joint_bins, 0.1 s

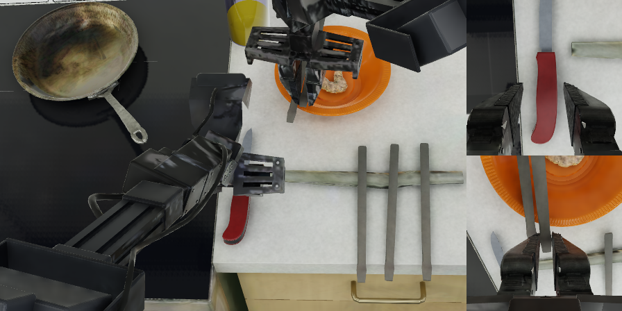R joints 6 54 -23 -1 57 45, 529 -241 72, 1 -1 -100, -65 -76 0, 12. L joints -44 59 -22 16 29 -24, 461 -102 42, 36 -20 -91, -50 -87 -1, 41. Camera -12 0 854, 54 -12 -84, -40 -91 -13

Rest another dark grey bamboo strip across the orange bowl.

128 129 129 128 126 128 0 128 127 128 128 129 128 159
